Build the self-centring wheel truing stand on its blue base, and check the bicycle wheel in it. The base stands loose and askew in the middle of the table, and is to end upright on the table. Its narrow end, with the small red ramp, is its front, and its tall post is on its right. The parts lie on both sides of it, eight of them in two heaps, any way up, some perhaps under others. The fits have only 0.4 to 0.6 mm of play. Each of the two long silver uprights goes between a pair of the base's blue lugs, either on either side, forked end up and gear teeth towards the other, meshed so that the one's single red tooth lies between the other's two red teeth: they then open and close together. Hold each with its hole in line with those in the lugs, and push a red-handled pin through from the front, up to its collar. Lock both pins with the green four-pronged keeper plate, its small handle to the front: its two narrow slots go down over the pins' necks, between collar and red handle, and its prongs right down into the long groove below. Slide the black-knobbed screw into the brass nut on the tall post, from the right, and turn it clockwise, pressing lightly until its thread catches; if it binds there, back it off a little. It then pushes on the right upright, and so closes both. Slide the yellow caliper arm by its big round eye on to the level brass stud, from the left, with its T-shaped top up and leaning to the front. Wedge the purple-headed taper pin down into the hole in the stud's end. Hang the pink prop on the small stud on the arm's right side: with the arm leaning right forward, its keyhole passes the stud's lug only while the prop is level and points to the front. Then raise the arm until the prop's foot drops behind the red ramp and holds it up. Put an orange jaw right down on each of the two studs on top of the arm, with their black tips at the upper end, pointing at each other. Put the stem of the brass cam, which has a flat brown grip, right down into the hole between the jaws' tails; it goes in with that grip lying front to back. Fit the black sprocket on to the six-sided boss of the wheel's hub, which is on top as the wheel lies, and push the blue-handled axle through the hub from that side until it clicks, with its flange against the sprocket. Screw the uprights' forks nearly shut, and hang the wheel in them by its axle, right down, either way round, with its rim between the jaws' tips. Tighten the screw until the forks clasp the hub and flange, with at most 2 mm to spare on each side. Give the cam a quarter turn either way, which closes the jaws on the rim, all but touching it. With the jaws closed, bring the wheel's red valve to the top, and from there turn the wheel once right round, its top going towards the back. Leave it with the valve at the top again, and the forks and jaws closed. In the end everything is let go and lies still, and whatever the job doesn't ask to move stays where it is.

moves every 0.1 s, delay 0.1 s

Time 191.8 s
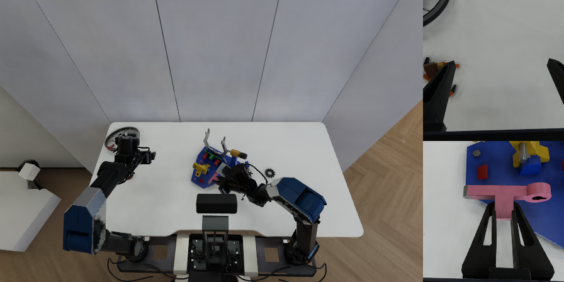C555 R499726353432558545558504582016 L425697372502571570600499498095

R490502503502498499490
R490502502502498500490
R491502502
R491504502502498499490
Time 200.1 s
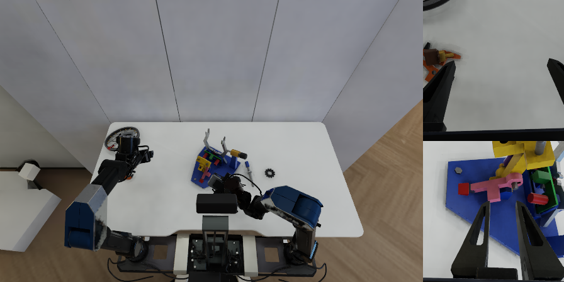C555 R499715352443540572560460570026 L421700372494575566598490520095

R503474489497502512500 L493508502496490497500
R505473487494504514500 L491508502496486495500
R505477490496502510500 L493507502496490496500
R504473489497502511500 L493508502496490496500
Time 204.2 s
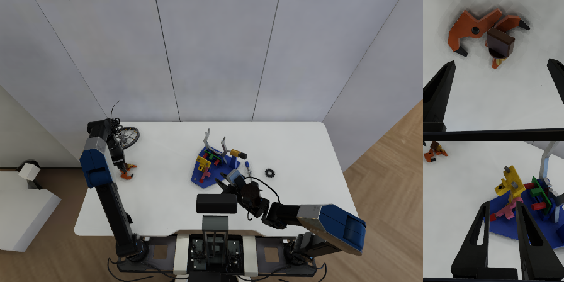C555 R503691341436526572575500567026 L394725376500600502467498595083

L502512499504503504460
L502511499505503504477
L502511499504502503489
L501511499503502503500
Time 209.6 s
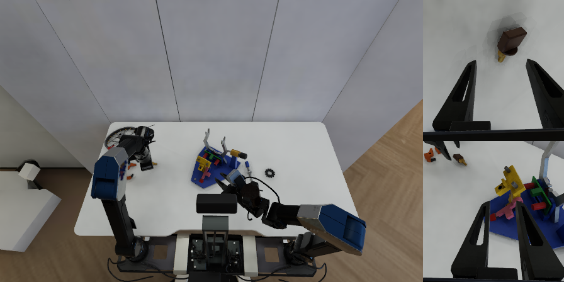C555 R503691341436526572575500567027 L423727376494597523480476595071

L492500498498517505525
L493500498498517505514
L493500498498518505505
L493500498498517505500
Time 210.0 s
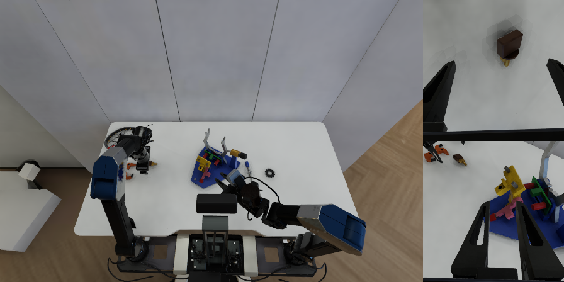C555 R503691341436526572575500567027 L421727375493597522508478597095

L492500497498517505500
L492500497498518505500
L492500497498517505500
L492500497498517505500
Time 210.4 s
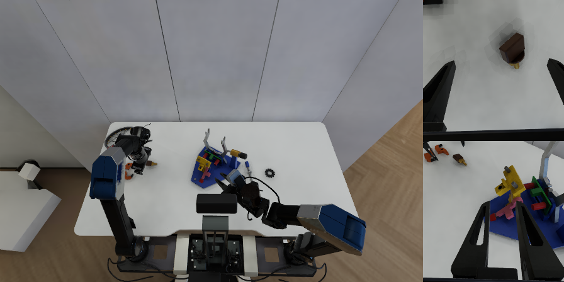C555 R503691341436526572575500567027 L419727374492598521535483592095

L492500497497517505500
L492500497498517505500
L493499498498518505500
L493499498498518505500
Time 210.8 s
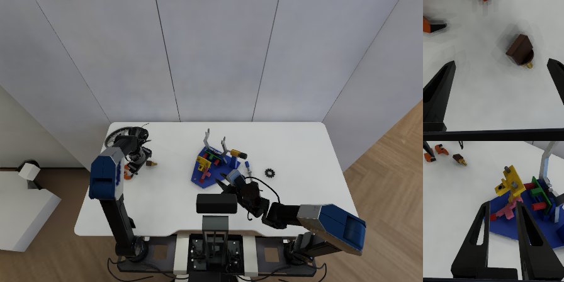C555 R503691341436526572575500567027 L416728374491598519559490580095

L492499498498517505500
L492499497497517505500
L492499497497517505500
L492499498497518504500
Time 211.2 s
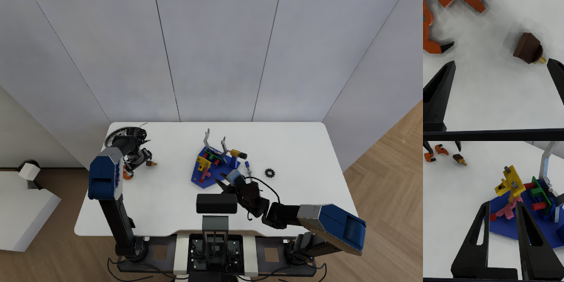C555 R503691341436526572575500567027 L414728373490598518579497561095

L492500498498518504500
L493499498498517504500
L493499498498517504500
L493499498497518504500
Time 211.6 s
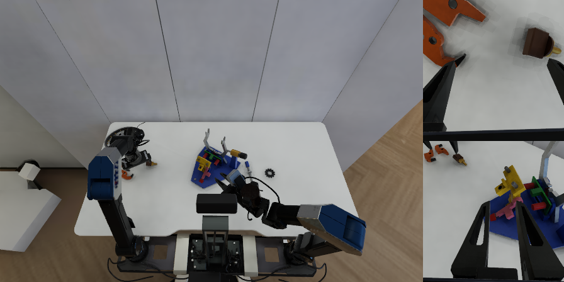C555 R503691341436526572575500567027 L412727373489598517591503541095

L493499498497518504500
L493499498497517504500
L493499498497517504500
L493500498497518504500
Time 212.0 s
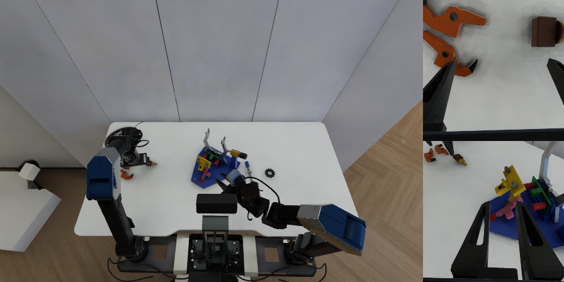C555 R503691341436526572575500567027 L409727372488598515599510512095

L493500498497518504500
L493500498497517503500
L492500498497517503500
L492500498497518504500
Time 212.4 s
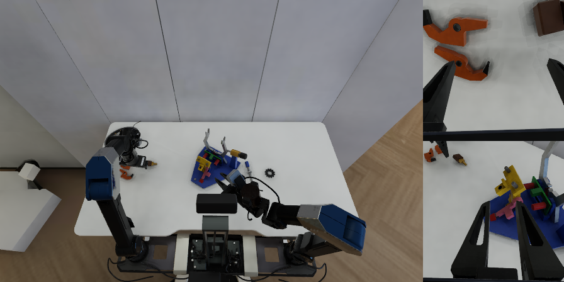C555 R503691341436526572575500567027 L407727371487598515598515484095

L493500498497518504500
L494500497496517503500
L493500497496517503500
L492500498497518503500
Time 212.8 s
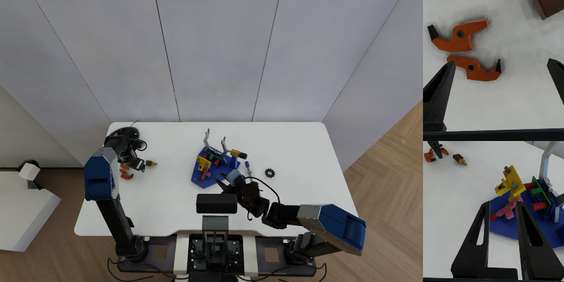C555 R503691341436526572575500567027 L405727370487598513589518458095

L492500498497518503500
L493499498497517503500
L493499498497517503500
L493500498497518503500
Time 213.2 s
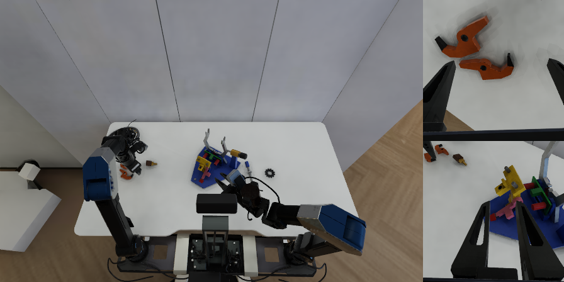C555 R503691341436526572575500567027 L403727370486598513573519435095

L493500498496518503500
L493500497496517503500
L493500498496518503500
L492500498496518503500
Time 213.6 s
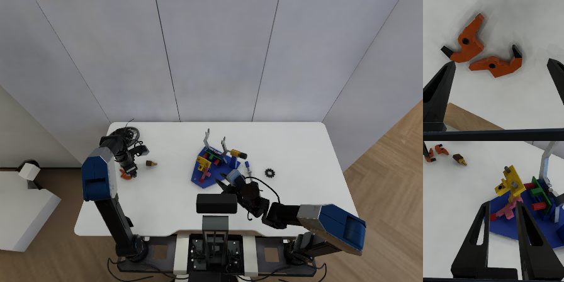C555 R503691341436526572575500567027 L401727369485598512555518418095

L492500498496517503500
L492500498497517503500
L493500498497518503500
L492500497496518503500
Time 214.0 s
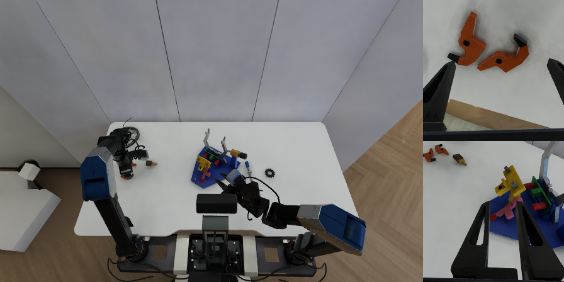C555 R503691341436526572575500567027 L399727369485598511527515405095

L492499498496518502500
L492499497496517502500
L493500498496517502500
L493500498496518502500
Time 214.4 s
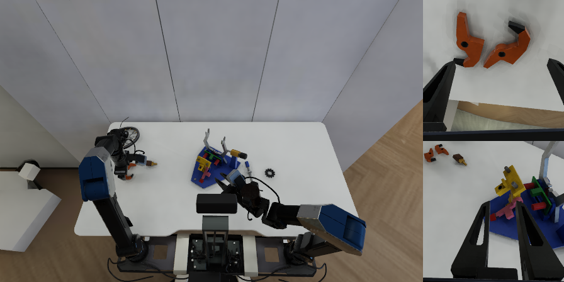C555 R503691341436526572575500567027 L396727368484598509500509400095

L493500498496518502500
L492500498496517503500
L492500498496517503500
L493500498496518502500
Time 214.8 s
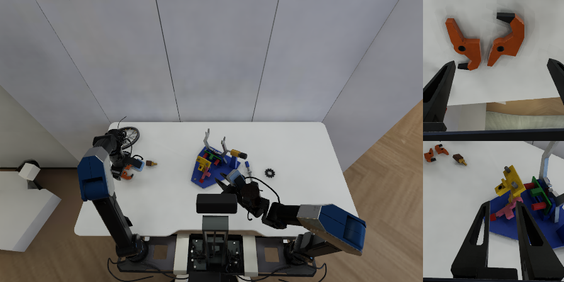C555 R503691341436526572575500567027 L394727367484598508473503404095

L493500498496518502500
L494500498498510501500
L496500499
hold
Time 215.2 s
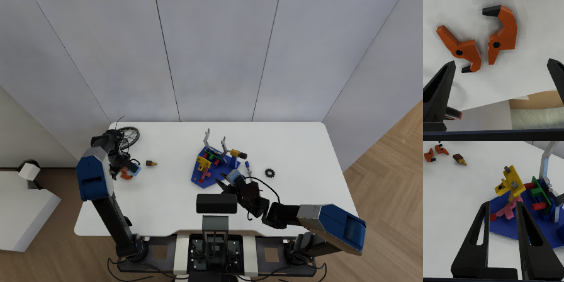C555 R503691341436526572575500567027 L393727367483598507458500409095

hold
hold
L499505500500500500460
L498511500500500500460
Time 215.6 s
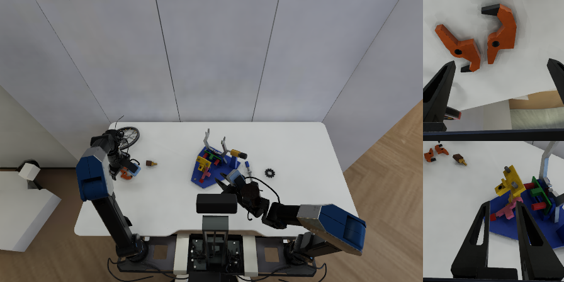C555 R503691341436526572575500567027 L392727367483598508458500409084

L498514499499500500460
L498515498499500500479
L499515499499500500491
L498515499
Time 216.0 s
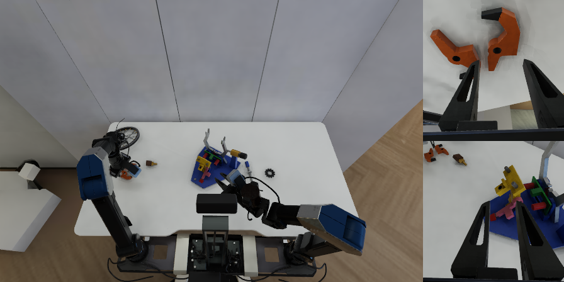C555 R503691341436526572575500567027 L392732367483598508457500410045

L498515499
L498515499
L499510499
L500505499
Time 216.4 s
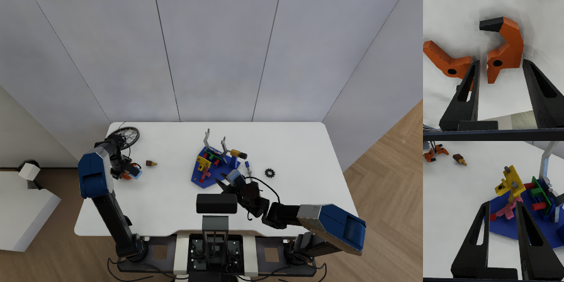C555 R503691341436526572575500567027 L391737367483598507458500409045

L500501499500500500460
L500501500500500500460
L500501500500500500468
L499500500500500500468
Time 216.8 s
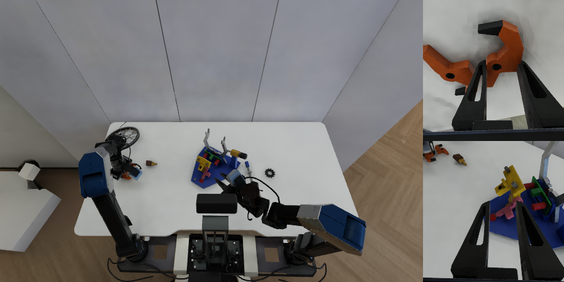C555 R503691341436526572575500567027 L391737367483598507457499410032

L499500500500500500468
L499495500
L500489500501500501490
L500483500
L500479501
L500473502
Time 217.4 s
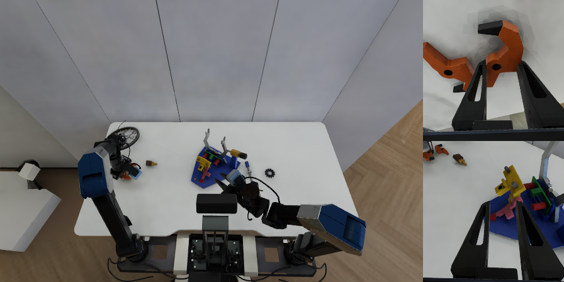C555 R503691341436526572575500567027 L391734367483598506458498409032

L500471501
L500480502
L500490502
L500497501
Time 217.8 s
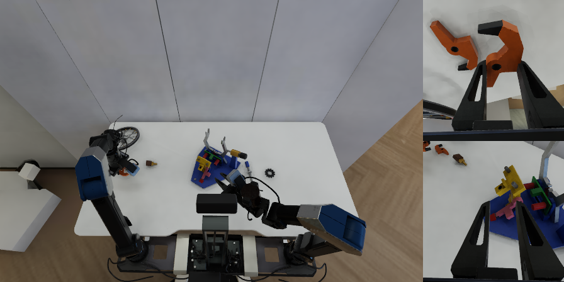C555 R503691341436526572575500567027 L391727367483598507458499409032

hold
hold
L515495499501494497490
L530493498502489494490
L533492499502492494490
